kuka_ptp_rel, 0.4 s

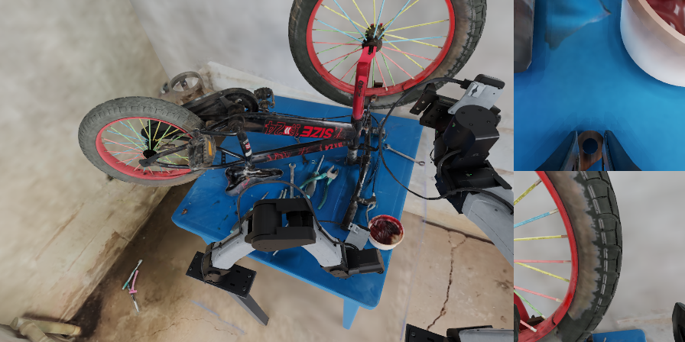R joints 25 83 68 18 24 13, 451 -177 491, 100 2 5, 3 -97 -26, 97. L joints -70 131 62 1 -34 -54, 230 -49 14, 63 -10 -77, -16 -99 0, 17. Camera -149 -37 960, 50 35 -79, 36 -92 -18

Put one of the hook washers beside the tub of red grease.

R: GRIP(97.8)
L: PTP_REL {A1 0.00, A2 0.06, A3 0.01, A4 0.15, A5 -0.22, A6 -0.05}
L: GRIP(31.5)
